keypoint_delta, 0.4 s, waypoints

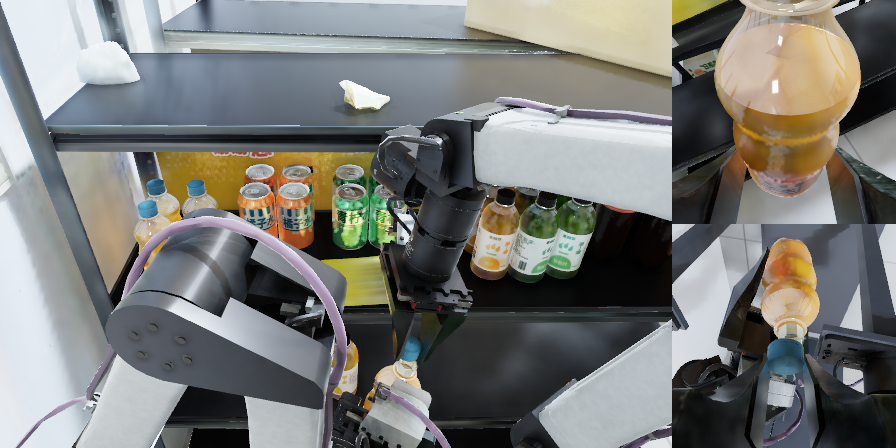R 87 437 367, -20 98 -4, 98 20 7, 27. L 61 576 353, 35 19 92, 91 18 -38, 61. Camera 862, 0 59 81, 100 0 0

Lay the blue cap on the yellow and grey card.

R506483500525505497473495495 L500500500463492516536507485
